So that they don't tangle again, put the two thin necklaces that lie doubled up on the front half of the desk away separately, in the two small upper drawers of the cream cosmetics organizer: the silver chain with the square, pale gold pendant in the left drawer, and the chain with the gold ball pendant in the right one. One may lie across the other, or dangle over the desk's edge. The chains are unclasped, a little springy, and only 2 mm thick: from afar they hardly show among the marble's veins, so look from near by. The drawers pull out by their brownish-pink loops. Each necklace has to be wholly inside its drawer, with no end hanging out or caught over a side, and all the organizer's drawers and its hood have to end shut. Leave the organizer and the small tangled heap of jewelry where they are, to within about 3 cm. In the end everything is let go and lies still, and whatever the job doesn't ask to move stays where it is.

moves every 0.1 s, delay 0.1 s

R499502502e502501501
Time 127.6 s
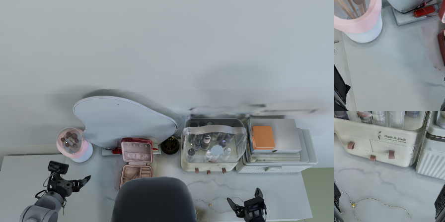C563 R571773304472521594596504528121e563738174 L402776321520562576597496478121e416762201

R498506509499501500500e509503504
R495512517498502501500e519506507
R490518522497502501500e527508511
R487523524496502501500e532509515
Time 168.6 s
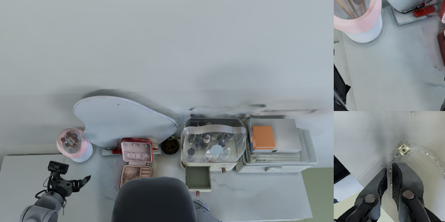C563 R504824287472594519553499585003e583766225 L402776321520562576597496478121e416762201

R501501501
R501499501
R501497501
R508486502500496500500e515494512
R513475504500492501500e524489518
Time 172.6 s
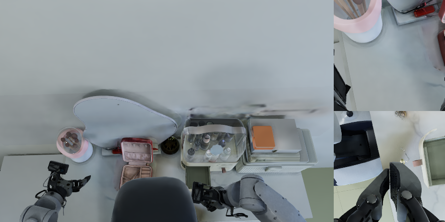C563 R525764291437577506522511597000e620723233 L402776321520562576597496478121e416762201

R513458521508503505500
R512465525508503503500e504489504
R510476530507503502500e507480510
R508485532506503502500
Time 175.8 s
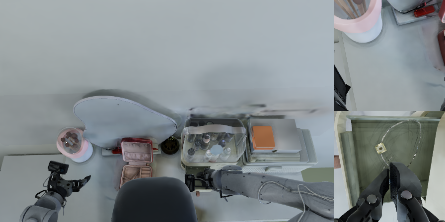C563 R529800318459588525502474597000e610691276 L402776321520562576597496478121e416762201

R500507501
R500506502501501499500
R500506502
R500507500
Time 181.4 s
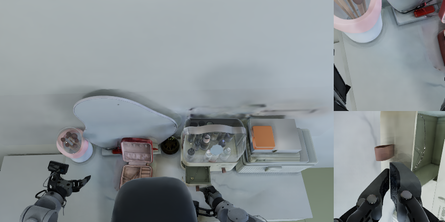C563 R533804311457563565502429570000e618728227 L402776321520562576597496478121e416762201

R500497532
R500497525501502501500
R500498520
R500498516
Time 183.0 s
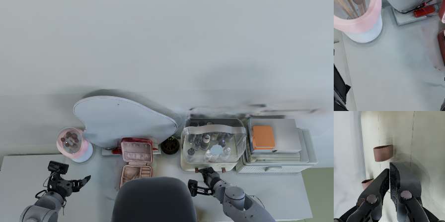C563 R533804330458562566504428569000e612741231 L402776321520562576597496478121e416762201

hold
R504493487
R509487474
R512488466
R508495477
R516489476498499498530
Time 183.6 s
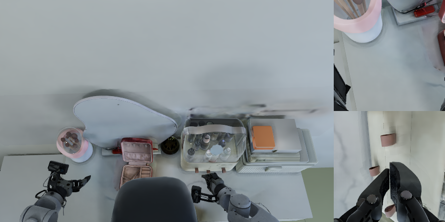C563 R536799322457561567505428569000e617730228 L402776321520562576597496478121e416762201

R528476471499500499530
R530475462498496496540
R545472458498501499535e467491389
R544481469498503498523e472488417
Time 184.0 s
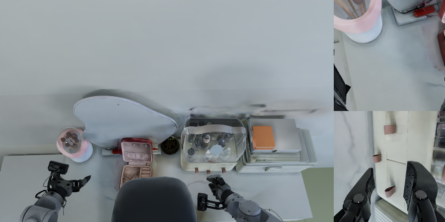C563 R541790313454560565503427569044e619719220 L402776321520562576597496478121e416762201

R530495483498505497509e484489460
R508500495
hold
hold
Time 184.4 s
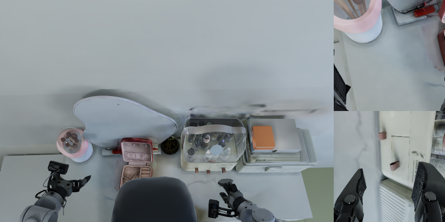C563 R550787307457562566504429570060e614716202 L402776321520562576597496478121e416762201

hold
hold
hold
hold
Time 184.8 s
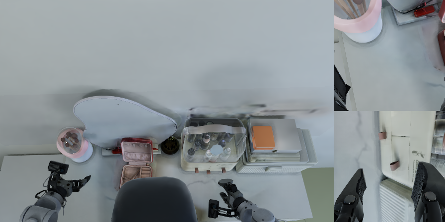C563 R550787307458562566504429570060e614716202 L402776321520562576597496478121e416762201

hold
hold
hold
hold
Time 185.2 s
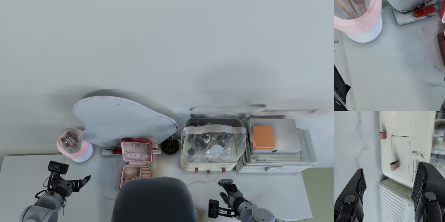C563 R551787307458562566504429570060e614716202 L402776321520562576597496478121e416762201

hold
hold
hold
hold
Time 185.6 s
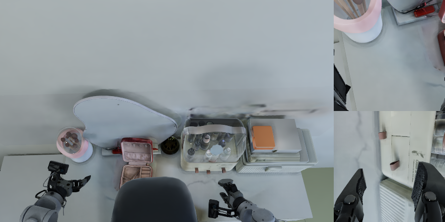C563 R551787307458562566504429570060e614716202 L402776321520562576597496478121e416762201

done
